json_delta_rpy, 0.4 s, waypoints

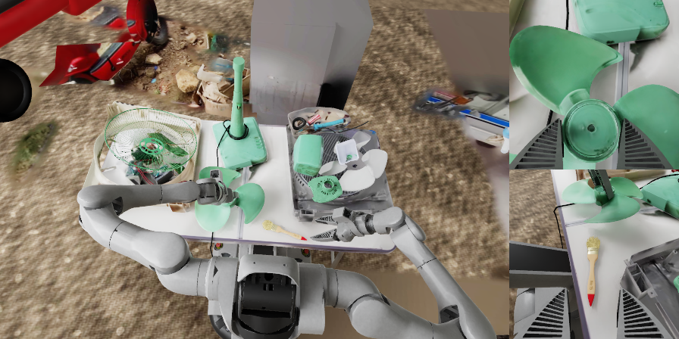R 316 -199 125, 17 63 -76, 96 -27 0, 68. L 460 178 67, 41 -10 -90, 13 -98 17, 81. Camera -179 27 1293, 54 3 -84, 8 -100 2

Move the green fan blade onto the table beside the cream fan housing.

{"right": {"position": {"x": -0.2, "y": 0.2, "z": -0.5}, "rotation": {"roll": -0.1, "pitch": -0.2, "yaw": -0.2}, "grip": 0.58}, "left": {"position": {"x": -2.0, "y": -0.2, "z": -8.0}, "rotation": {"roll": -0.5, "pitch": 1.2, "yaw": 0.0}, "grip": 0.33}}
